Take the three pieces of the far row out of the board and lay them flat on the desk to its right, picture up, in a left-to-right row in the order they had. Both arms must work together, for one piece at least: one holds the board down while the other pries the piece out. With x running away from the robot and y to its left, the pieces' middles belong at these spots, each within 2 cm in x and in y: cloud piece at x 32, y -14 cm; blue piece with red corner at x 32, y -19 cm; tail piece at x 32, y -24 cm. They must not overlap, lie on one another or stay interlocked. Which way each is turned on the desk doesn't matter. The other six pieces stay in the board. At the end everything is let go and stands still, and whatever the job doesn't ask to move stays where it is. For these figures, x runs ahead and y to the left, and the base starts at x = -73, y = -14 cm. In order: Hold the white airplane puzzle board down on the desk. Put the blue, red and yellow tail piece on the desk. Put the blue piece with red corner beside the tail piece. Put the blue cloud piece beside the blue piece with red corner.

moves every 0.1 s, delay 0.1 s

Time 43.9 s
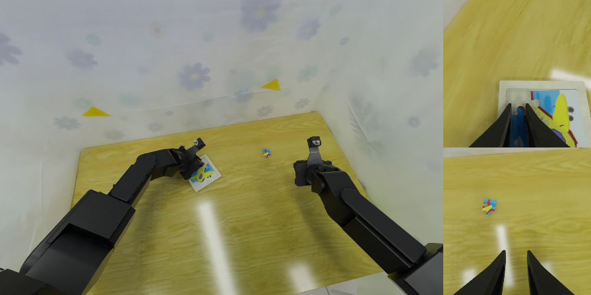C560 R565653315493577563599500511024e611598224 L484673326552577537557500418017e426606246

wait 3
L500502498
L499503498
L499503498499500500495
L499503497499500500495
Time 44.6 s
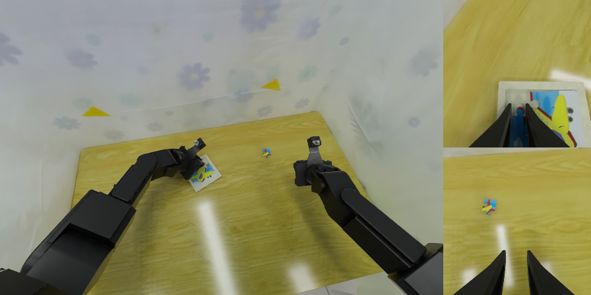C560 R565653315493577563599500511024e611598224 L484673326553577537557500418016e427606246

L498503498499500500495
L499503498499500500495
L499503498499500500495
L499503498499500500495
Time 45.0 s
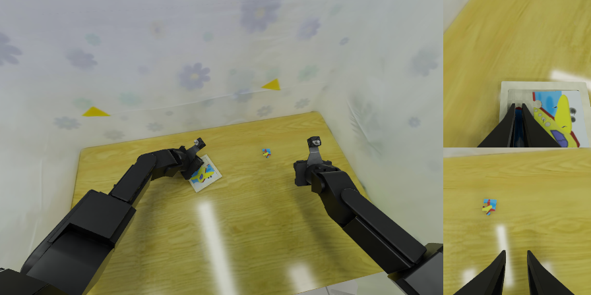C560 R565653315493577563599500511024e611598224 L484673326553576537558500418007e427606246

L499503498499500501495
L498503498499500501495
L499502498499500500495
L499502499499500500508
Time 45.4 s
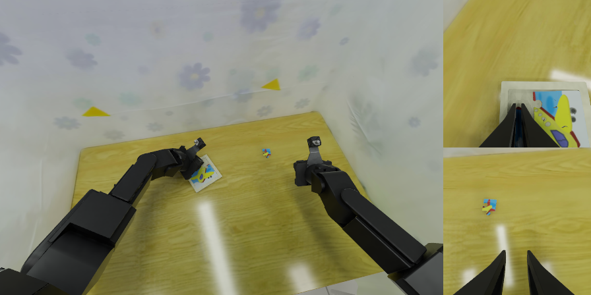C560 R565653315493577563599500511024e611598224 L484673326553577537557500418006e427606246

L498502499
L498502498
L498501499
L498498500
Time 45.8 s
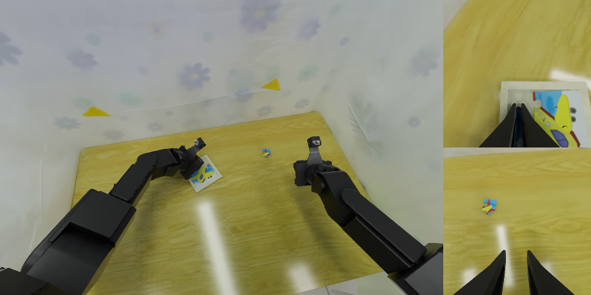C560 R565653315493577563599500511024e611598224 L484673326553577536557500418006e427605247

L498496501
L498494502
L499490502
L500487502
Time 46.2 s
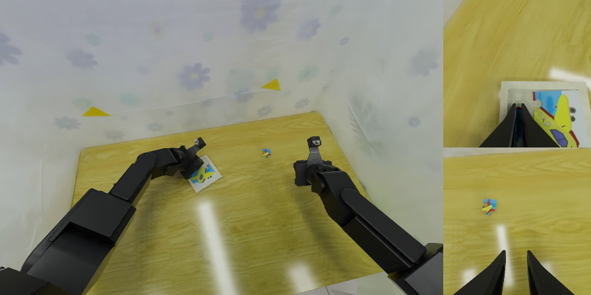C560 R565653315493577563599500511024e611598224 L484673326552578534557498418006e427605246

L500482503
L500478504503500498500
L499482505504500499500
L499487504504500499500
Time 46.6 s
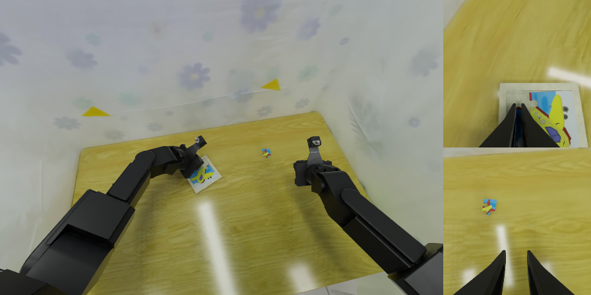C560 R565653315493577563599500511024e611598224 L484669326552578534557498418006e426606246

L499492502
L498493502
L498493503
L497493503
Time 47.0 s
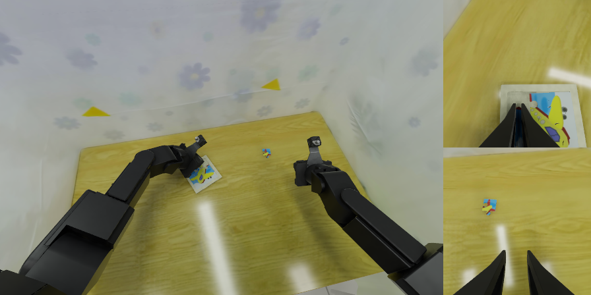C560 R565653315493577563599500511024e611598224 L484669326552578534556499417006e426606245

L498494502
L499496501
hold
hold
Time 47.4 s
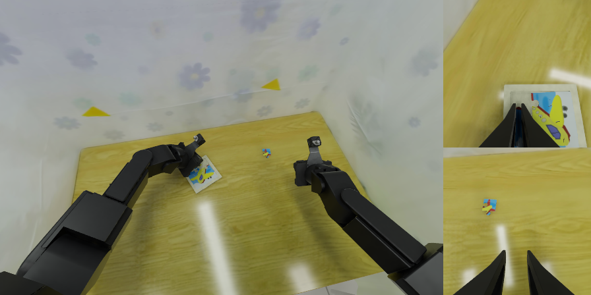C560 R565653315493577563599500511024e611598224 L484667326552577536556500417006e426606245

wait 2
L512500502
L524499504
L546498508
L565497511500503498500
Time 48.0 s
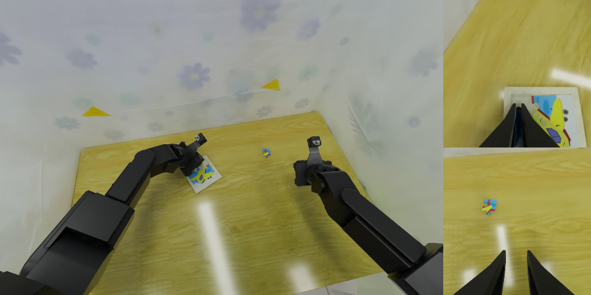C560 R565653315493577563599500511024e611598224 L489668327551578537558501419006e430606247

L573497512500504498500
L566498515
L563503512
L564506510499502500500
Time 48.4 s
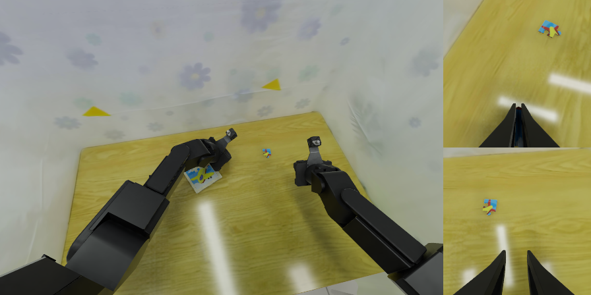C560 R565653315493577563599500511024e611598224 L514667332553577537556501417006e446607254

L559508509499503500500
L552509508498503501500
L535513506498502502500
L524515503
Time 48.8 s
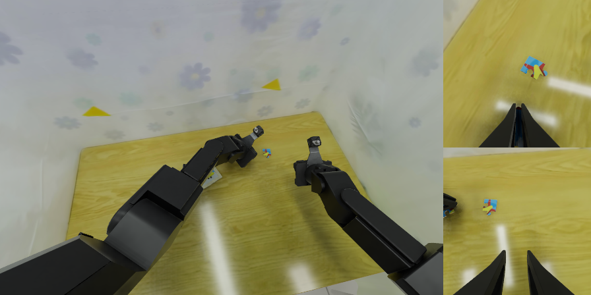C560 R565653315493577563599500511024e611598224 L532668336555576536555500416006e459604263

L510515499498501502500
L503512498498501502500e504491514
L503507500e501492513
L501504503501503503500
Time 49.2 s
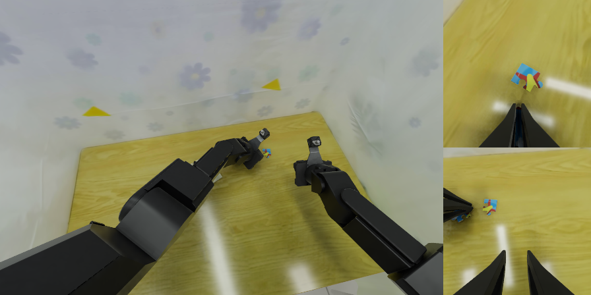C560 R565653315493577563599500511024e611598224 L538673335555576534555498416006e464601267

L496503504500501502514
L497502503500501502510
L498501503
L498501504
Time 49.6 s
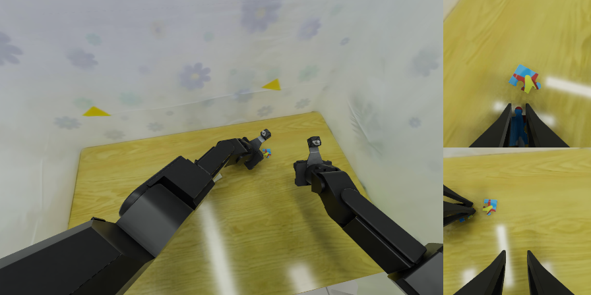C560 R565653315493577563599500511024e611598224 L538673335555576534554499416017e464600269

L498501504
L499500503
L500498501
L501496500
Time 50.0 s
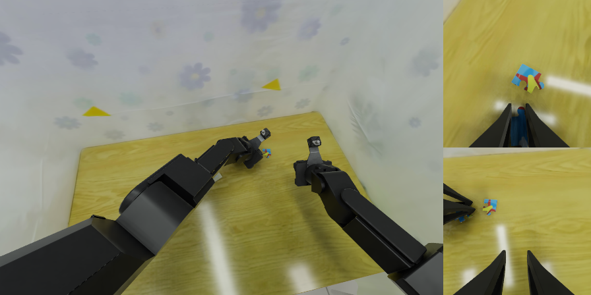C560 R565653315493577563599500511024e611598224 L537673336554577534554499416017e464600270

L501490501
L501486501
L488481494502489498500
L474482483501479497500
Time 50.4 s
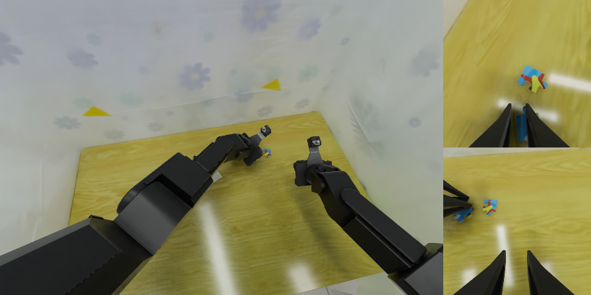C560 R565653315493577563599500511024e611598224 L535670338551579536556502417017e462601267

R484496500500495500500 L457484467500476495500e465533430
R468493500500491499500 L445481467501476496500e462524430
R444493503501489500495 L438476471505478499500
R424492506503489502495 L442477469504476497500
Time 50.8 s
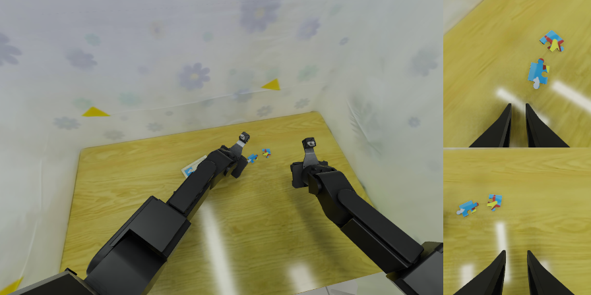C560 R560653314491578561599498517023e609599226 L515667326536579549580501441017e450612243

R415496505502489503493 L442480466503476497500
R420502502500489502493 L437483467502476498500
R428506504500490500493 L434485467502476499500
R429509503500490499495e451516520 L434487467502475499500
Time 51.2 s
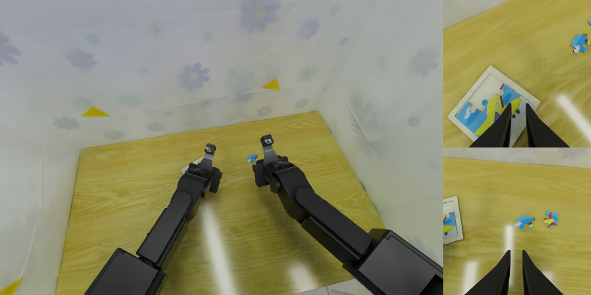C560 R526652316479577561594500533011e592607235 L486662311515578561597500476017e443614214

R427511502500490499495e448514519 L435489466502475499500
R426513501499491500495 L434490465501475499500
R428514503499490499500 L436492466501476500500
R430514505500490499500 L439494468501476500500
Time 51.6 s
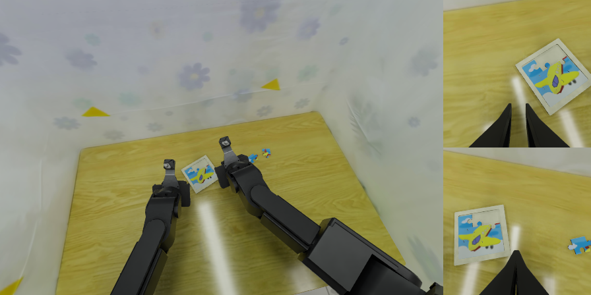C560 R497656316470577557589501545000e573610243 L460660298492577563599501512017e441611196

R431516505500490498500 L456499475500483499500
R431520503499489498500 L470501483501491499500
R448522504500493498500 L486500491501496499500
R467524505499497497500 L494499494
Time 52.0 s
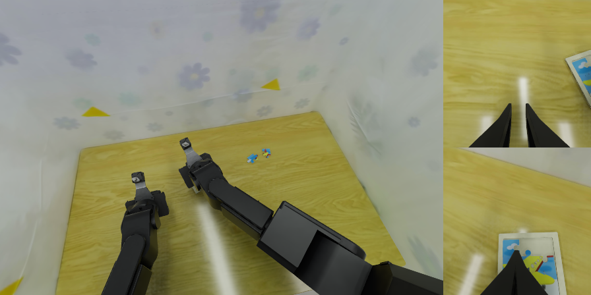C560 R471660318462575554583501556000e555610252 L447661291482577561596500528017e441608188

R491526503498498496500 L497498497
R504524503499499497500 L498498497
R507516503 L498498497
R507512502 L498499497
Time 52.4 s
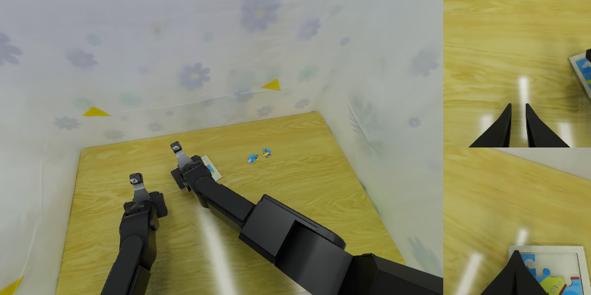C560 R469667319463576553582500557000e549608254 L447660291482577561596500528017e441608188

R504506502e503497508 L499499498
R503502503e502497508
R502500504502498498500
R504502503
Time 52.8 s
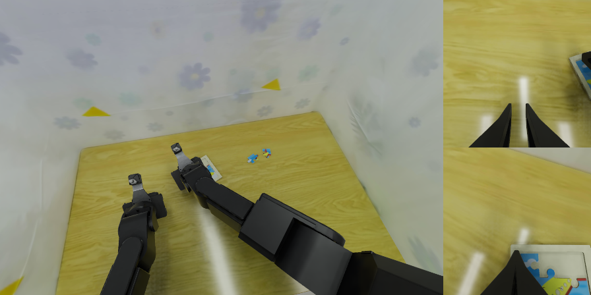C560 R468668318462577552582502557000e549608256 L446660290482577562596500528017e441608187

R505502503
R505503503
R505502502
R504502502
hold
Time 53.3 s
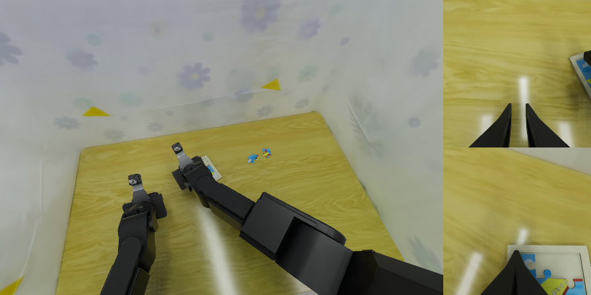C560 R469669319463577552582501557000e549607256 L446660290482577561596500528017e441608187

hold
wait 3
R501503500
R503506500
R505508500
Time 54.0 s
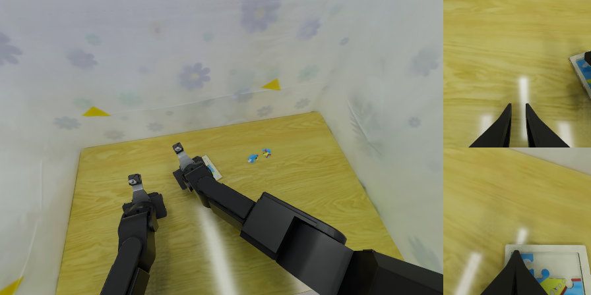C560 R469669319463576553582500558000e549607256 L446660290482577561596500528017e441608187

R506508500
R506506500
R505506500
R504506500e503498506
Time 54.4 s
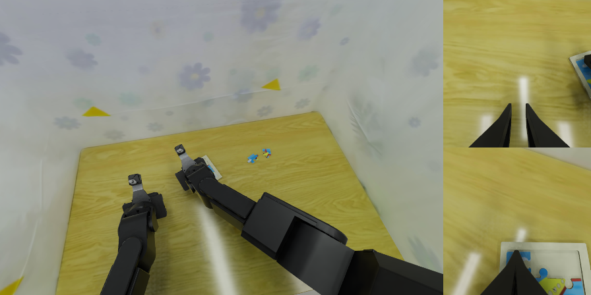C560 R471671319463576553581499558000e550607257 L446660290482577561596500528017e441608187

R504506499e503498507
R505504501
R504504500
R502504499
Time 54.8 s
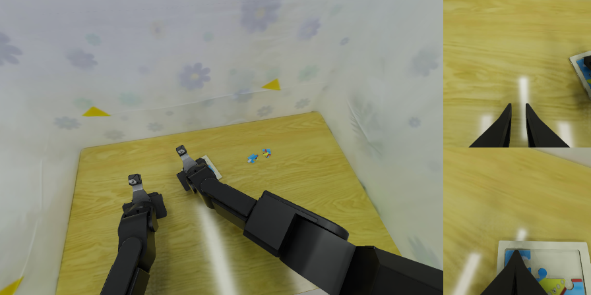C560 R471673319463576553581500558000e551607258 L446660290482577561596500528017e441608187

R502504499
R502503498
R502503498
R502503498
R502503498
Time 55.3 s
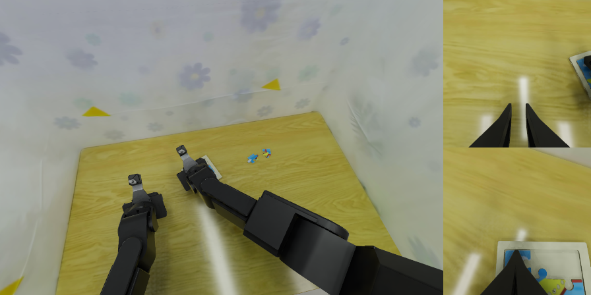C560 R472673319463576553581500558000e551607258 L446660290482577561596500528017e441608187

R502503499
R502503499
R502502499
R502503499
R502502499
R502502499
R502502499
R501502500
R501501500
R501502499
R501502499
hold
R501502500
R501501500
R502501500
R501501500
hold
R502501501
R504501502
R506501503
R507501504
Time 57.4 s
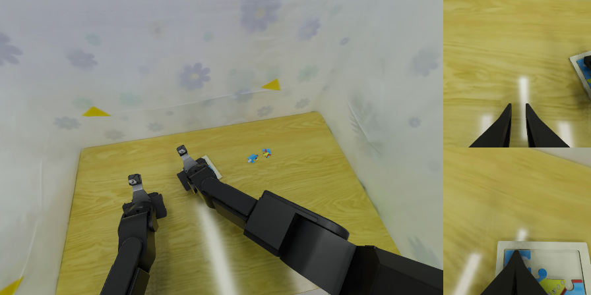C560 R472673319462576553581500558000e551607258 L446660290482577561596500528017e441608187

R507498505
R506495506
R498490508
R488484510e493494512
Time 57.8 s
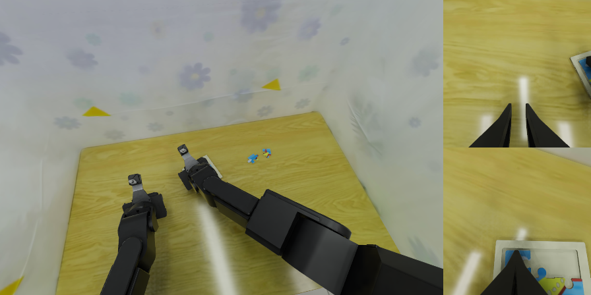C560 R473673320463577552581500559000e552606259 L446660290482577561596500528017e441608187

R488487508501501501526e493494512
R487489506502499501526
R489492502501499501516
R489493502
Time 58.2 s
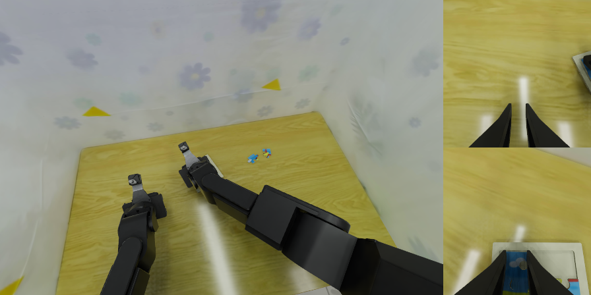C560 R474673321466579551583499556024e552605261 L446660290482577561596500528017e441608187

R489492502
R489492502
R489492502
R489492502
R489492502
R489492502
R490493502
R493494502
R493494501
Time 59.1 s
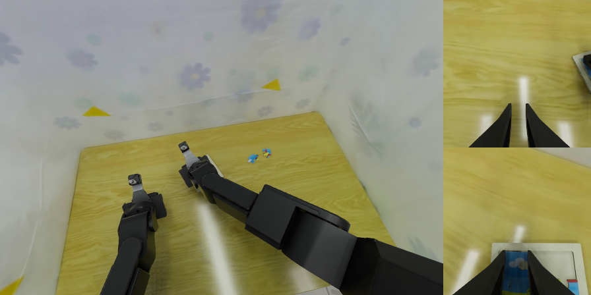C560 R474673322466579552582498557025e551605262 L446660290482577561596500528017e441608187

R493495500
R493495500
R495496500
R497497501
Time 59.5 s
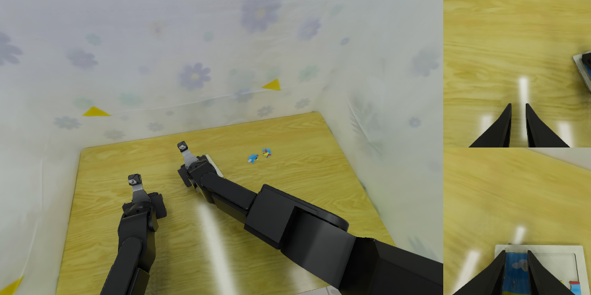C560 R473672322466578552582499557025e551605262 L446660290482577561596500528017e441608187

R498498501
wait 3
R499500500500500500509
R499500499500500500509
R500500500500500500505
hold
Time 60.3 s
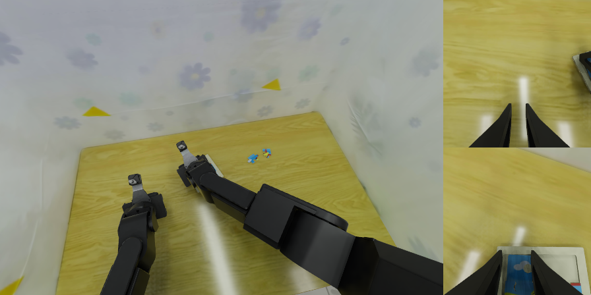C560 R472672322465578552582499557033e551605262 L446660290482577561596500528017e441608187

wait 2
R503503500
R505505499500501498500
R505505499
R504507498
R505509498498500498500
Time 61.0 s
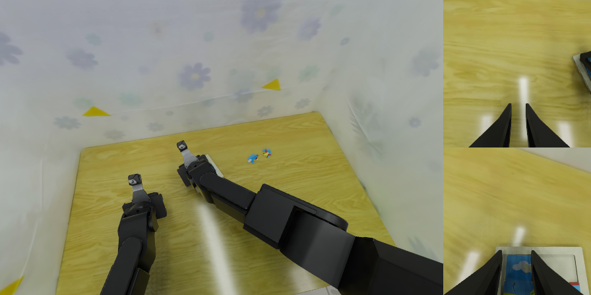C560 R473672322466578552583498556033e551605262 L446660290482577561596500528017e441608187

R506509498
R505506499
R503504499
R503504500
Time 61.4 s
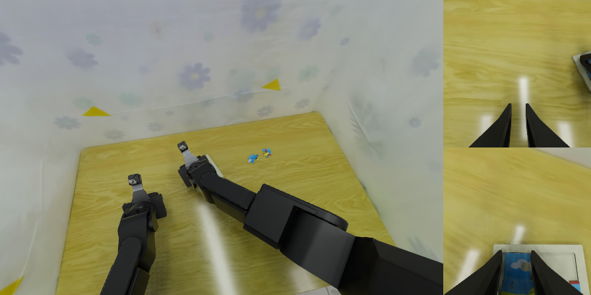C560 R473673322467579552583498556033e551605262 L446660290482577561596500528017e441608187

R503504500
R503504500
R503504499
R502503499
R501502499
R502502499
R501502499
R501502499
R501502499
R501502499
R501502499
R501502499
R501502500
R501502499
R501502499
R501502499
hold
R501502500
R501502499
R501501499500500500495
R502501498500500500495
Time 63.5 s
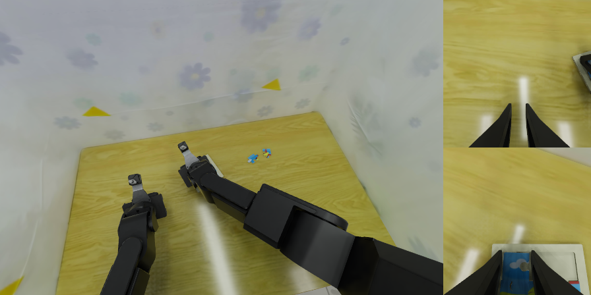C560 R474673322467579551583498556033e551605262 L446660290482577561596500528017e441608187

R502500499500500500495
R501499499500500501495
R498497500501500501495
R497495500501500502495
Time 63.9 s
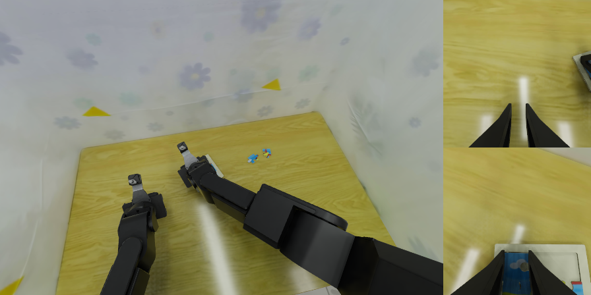C560 R473673322467579551582498557027e550605262 L446660290482577561596500528017e441608187

R495493500501500502495
R494490501501500503495
R491487501502500504508
R490486501502499504500
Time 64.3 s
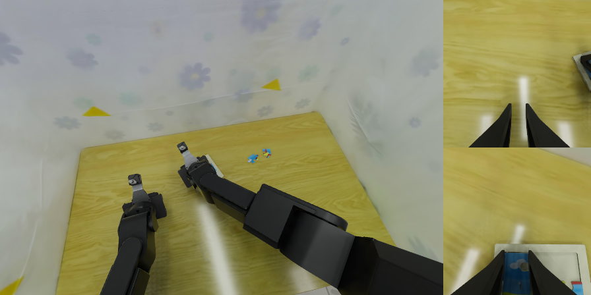C560 R473673322467579551582498557027e550605262 L446660290482577561596500528017e441608187

R490481500502499504500e505498505
R491476501502499504500e507498506
R494479504503498503500
R498483510503500503500
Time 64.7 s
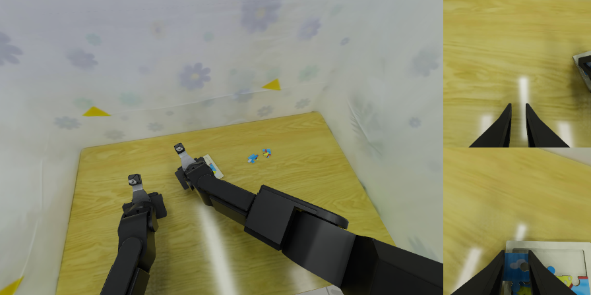C560 R471671319465579550582499558027e551604263 L446660290482577561596500528017e441608187

R498488507503500502500
R498489506502500502500
R498489505502500502500
R498488506503500502500
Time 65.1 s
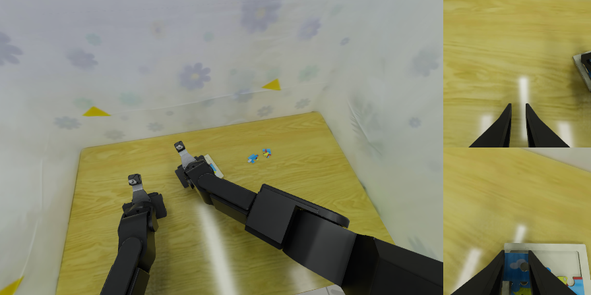C560 R471669320465579551582499557027e551604263 L446660290482577561596500528017e441608187

R498491505
R499495503
R501498502
hold
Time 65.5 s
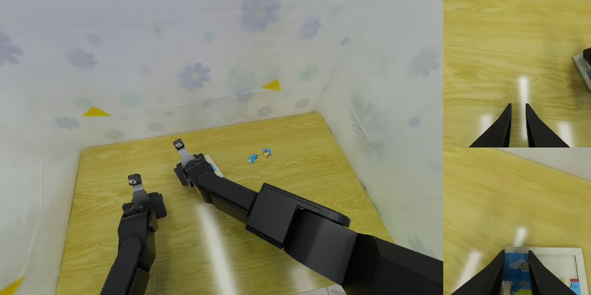C560 R471667321464578552582500557027e552604263 L446660290482577561596500528017e441608187

hold
hold
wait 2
R513500504500506501500
R525499507500513501500
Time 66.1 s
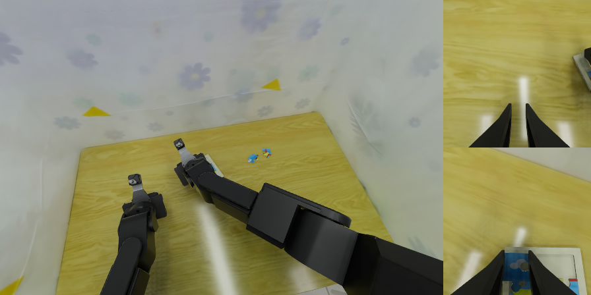C560 R472667322465577553583499556027e553604263 L446660290482577561596500528017e441608187

R546502510499516500500
R557507506498515501500
R566511508498516500500
R567512509498517501500
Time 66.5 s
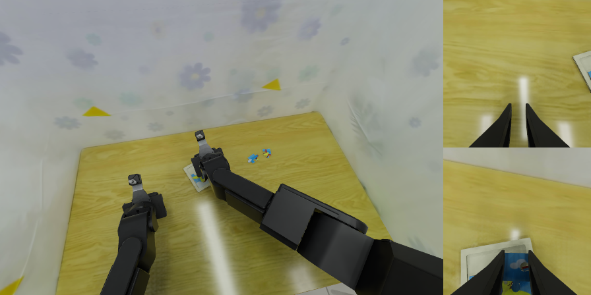C560 R490665329477576561593498538027e561606261 L446660290482577561596500528017e441608187

R555511507498516502500
R548512504498516501500
R532516500498512501500
R521520497498509501500
